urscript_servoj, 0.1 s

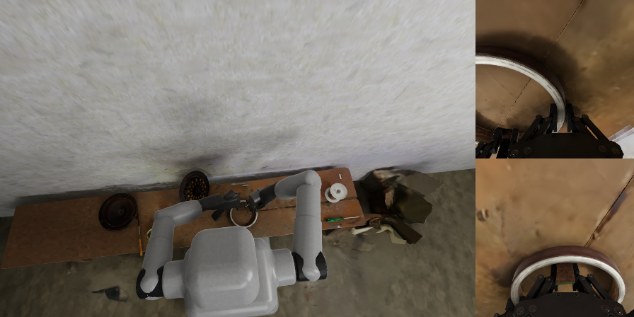R joints 76 16 -143 -84 -142 -22 -19, 300 -118 19, -3 9 -100, -90 -44 -1, 17. L joints -47 7 96 -66 102 -55 -24, 334 -28 21, 9 -10 -99, 83 56 1, 11. Camera 43 -36 1393, 39 -3 -92, -10 -100 -1
servoj([1.3330, 0.2853, -2.4989, -1.4604, -2.4831, -0.3806, -0.3366]) # right
rq_move(197) # right
servoj([-0.8269, 0.1205, 1.6813, -1.1460, 1.7888, -0.9667, -0.4179]) # left
rq_move(217) # left

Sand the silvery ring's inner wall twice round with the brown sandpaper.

servoj([1.3291, 0.2871, -2.4961, -1.4594, -2.4705, -0.3904, -0.3390]) # right
rq_move(255) # right
servoj([-0.7265, 0.1699, 1.5498, -1.2049, 1.6576, -0.9587, -0.6691]) # left
rq_move(255) # left
